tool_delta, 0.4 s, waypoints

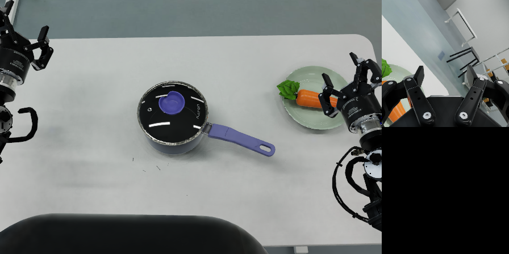R 337 737 477, -13 19 97, 60 -76 23, 72. L -359 673 571, 14 -1 99, -53 -84 7, 88. Camera 924, 0 91 40, 100 0 0

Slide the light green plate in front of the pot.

R456459442546488463476
